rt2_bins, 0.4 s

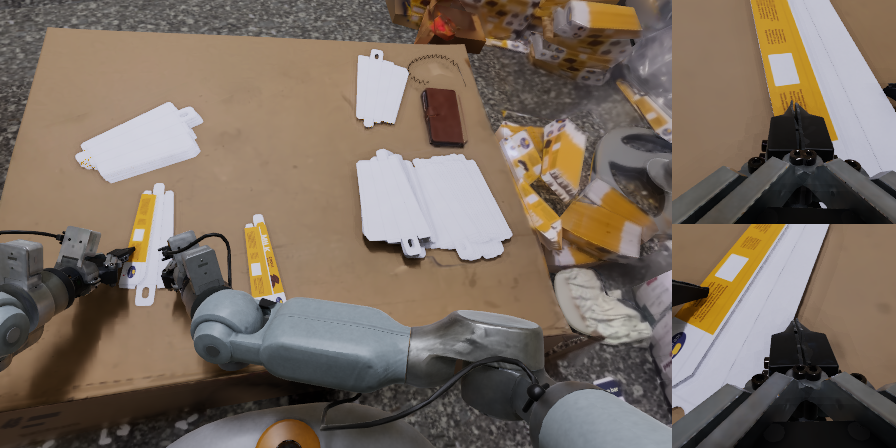R 479 184 12, 69 36 -62, 37 -92 -13, 0. L 486 262 11, 62 -39 -68, -36 -91 20, 0. Camera 121 35 804, 44 -19 -88, -13 -98 15

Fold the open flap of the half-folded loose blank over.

0 128 139 135 124 123 143 255 128 129 128 128 128 128 255
